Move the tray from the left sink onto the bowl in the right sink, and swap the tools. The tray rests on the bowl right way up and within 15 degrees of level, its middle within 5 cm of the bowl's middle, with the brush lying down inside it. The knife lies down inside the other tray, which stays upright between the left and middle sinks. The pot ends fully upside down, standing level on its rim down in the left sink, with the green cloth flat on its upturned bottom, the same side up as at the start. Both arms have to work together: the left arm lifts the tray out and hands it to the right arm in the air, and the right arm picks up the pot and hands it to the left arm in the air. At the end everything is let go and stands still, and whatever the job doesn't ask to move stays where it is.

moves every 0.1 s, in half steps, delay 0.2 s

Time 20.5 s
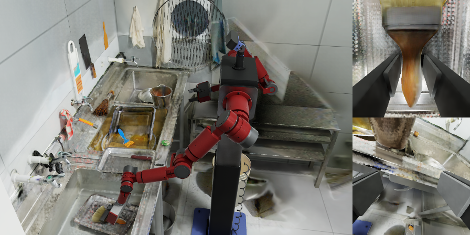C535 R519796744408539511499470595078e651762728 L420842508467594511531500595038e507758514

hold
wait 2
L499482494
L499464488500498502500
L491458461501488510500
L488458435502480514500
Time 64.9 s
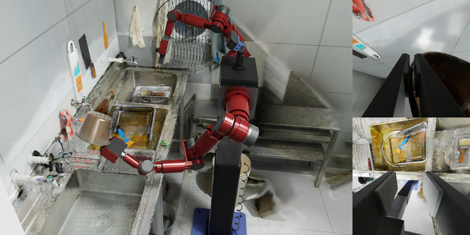C535 R473710699476596486512517598036e556652702 L402738541417449521489478403006e525773543

L551560339544478495495e529516490
L549550371536482498495e523512493
L539536409524486499495e517508494
L524518449512492501495e510504497
L508506481e502502498
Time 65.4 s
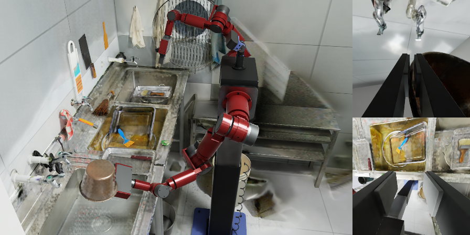C535 R473710699476596486512517598036e556652702 L413754496413454482508523403006e533778540

L501502496
hold
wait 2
L493508495501498496495e498498498
L472532489507496489495e487494496
L450560486516496480495e471486493
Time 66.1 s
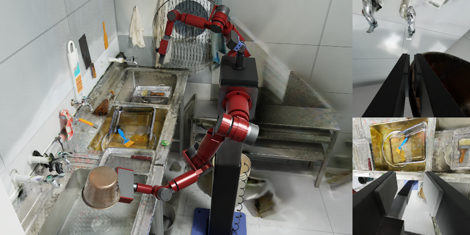C535 R473710699476596486512517598036e556652702 L415756492413455478511526404006e533778540

L432584484520494469495e459478493
L422604489522492463495e449470492
L421618500525492457495e442462489
L429624513526494450495e440456489
L443622529522498449495e440450487
